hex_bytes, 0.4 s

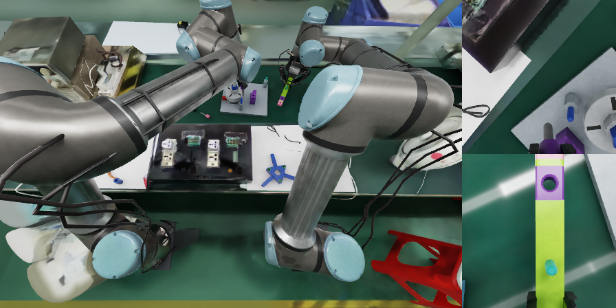R 289 678 657, 0 100 0, -91 0 41, 23. L 48 552 535, 30 95 0, -63 19 75, 21. Camera 753, 0 93 38, 100 0 0

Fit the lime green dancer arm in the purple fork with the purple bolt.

9E78717DA808803C2EFF9800800800800800800FFF
